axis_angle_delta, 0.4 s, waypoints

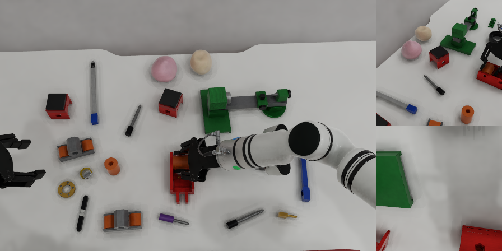R 387 38 36, 22 63 -74, -96 3 -26, 33. L 346 299 189, 32 -58 -75, -87 -49 1, 60. Camera 95 37 796, 45 -2 -90, -5 -100 0

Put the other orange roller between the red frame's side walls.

right position: -1.9 -3.2 6.6; rotation: -0.59 -0.43 0.68 0.4; gripper: 3.2
left position: 0.0 0.0 0.0
